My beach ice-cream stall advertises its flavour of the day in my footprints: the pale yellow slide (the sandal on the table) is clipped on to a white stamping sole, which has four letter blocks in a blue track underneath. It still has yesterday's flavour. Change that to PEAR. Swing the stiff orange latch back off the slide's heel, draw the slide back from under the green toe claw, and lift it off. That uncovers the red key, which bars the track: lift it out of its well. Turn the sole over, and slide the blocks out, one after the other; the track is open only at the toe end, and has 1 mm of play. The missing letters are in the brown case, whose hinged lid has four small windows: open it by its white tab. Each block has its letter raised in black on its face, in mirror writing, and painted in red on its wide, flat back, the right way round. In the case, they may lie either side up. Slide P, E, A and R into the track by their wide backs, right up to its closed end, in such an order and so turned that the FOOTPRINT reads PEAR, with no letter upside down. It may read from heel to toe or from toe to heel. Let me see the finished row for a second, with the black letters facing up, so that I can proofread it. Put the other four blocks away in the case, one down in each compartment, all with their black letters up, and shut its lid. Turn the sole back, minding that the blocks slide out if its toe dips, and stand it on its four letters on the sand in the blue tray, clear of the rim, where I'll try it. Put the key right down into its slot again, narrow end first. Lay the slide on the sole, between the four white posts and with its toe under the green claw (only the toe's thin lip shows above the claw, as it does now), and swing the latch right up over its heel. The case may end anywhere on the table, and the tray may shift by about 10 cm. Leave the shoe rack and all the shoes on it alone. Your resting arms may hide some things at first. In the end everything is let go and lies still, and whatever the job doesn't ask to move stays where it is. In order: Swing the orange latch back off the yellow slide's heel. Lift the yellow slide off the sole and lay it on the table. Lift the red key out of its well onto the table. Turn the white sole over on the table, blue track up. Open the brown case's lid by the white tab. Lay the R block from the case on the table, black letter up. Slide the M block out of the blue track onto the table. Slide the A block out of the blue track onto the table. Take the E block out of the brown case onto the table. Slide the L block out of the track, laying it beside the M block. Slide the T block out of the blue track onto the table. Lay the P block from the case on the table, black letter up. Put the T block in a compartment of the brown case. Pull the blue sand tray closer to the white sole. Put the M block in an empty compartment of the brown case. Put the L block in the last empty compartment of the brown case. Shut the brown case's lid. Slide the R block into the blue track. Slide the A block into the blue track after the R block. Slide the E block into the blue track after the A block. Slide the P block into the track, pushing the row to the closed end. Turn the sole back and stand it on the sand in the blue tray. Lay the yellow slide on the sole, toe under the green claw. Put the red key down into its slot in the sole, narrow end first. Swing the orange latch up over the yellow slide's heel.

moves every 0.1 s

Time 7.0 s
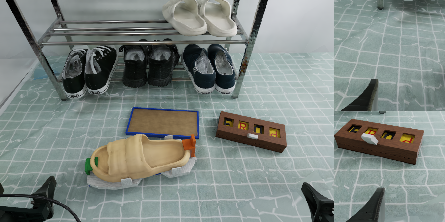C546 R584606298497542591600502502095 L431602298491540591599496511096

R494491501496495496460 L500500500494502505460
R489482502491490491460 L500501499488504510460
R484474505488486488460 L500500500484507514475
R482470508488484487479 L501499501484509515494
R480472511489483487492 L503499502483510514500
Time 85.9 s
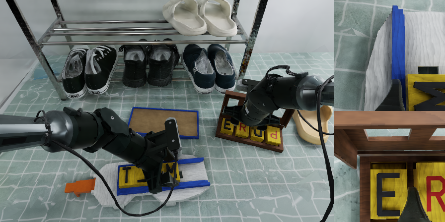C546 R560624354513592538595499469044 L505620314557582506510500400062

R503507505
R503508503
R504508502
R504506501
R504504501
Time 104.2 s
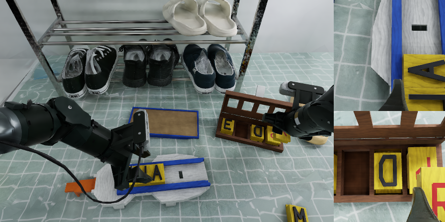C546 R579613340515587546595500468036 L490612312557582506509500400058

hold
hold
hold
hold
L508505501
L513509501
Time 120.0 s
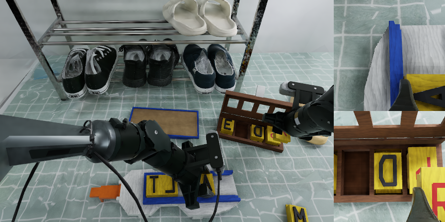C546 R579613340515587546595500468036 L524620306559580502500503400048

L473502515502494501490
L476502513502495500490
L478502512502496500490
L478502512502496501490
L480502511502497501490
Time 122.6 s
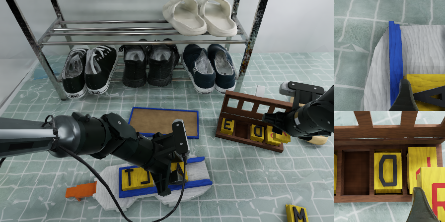C546 R579613340515587546595500468036 L510620313559580509511504401048

L500501501501509501490
L501502502501509501490
L501502502500508501490
L501501502500506501490
L501501502500503501490
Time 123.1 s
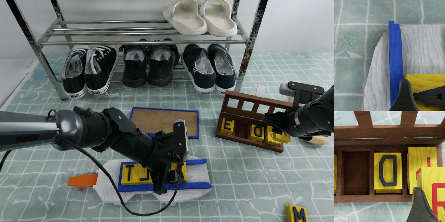C546 R579613340515587546595500468036 L510620313560580503499504400048

L501501502
L501501502
L501501502
L501501502
L501501502
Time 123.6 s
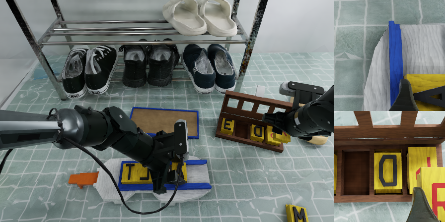C546 R579613340515587546595500468036 L510620313560580502498504400048

L501501502
hold
hold
hold
L500501501500500500514
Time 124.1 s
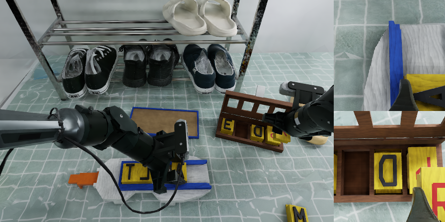C546 R579613340515587546595500468036 L510621313559581502498504400049

L500501501500500500512
L500500500500500499507
L501499497
L501499496
L500500497
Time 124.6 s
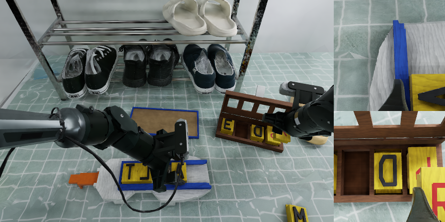C546 R579613340515587546595500468036 L510621314559581503497506400058

L501499497495498501500
L501498497493496502500
L501498497493497502500
L502498496496499501500
L503497496
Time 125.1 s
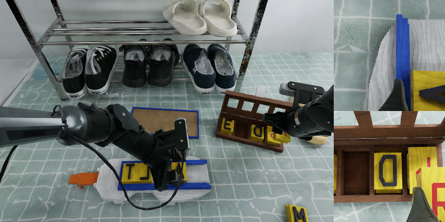C546 R579613340515587546595500468036 L509621314557582502502501400058

L503497497
L503497497
L503497497
L502497498
L502498498
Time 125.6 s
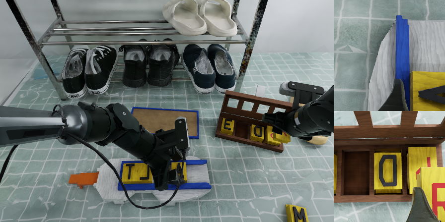C546 R579613340515587546595500468036 L510621314557582501501500400058

L502498498
L501499498
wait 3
L500498499
L500496499
L500495498
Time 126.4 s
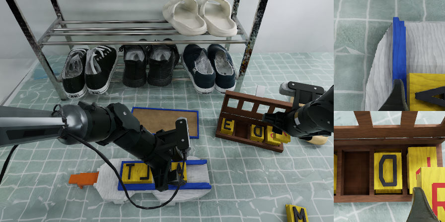C546 R579613340515587546595500468036 L510620314557582500501500400058

L501494498
L501495499
L501496500
L500497501
L500497501
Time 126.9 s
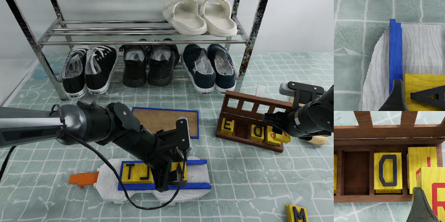C546 R579613340515587546595500468036 L510620313557582500501499400058

L500497501
L500497501
L500498501
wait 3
L500501501500501500495
L499503502500501499495
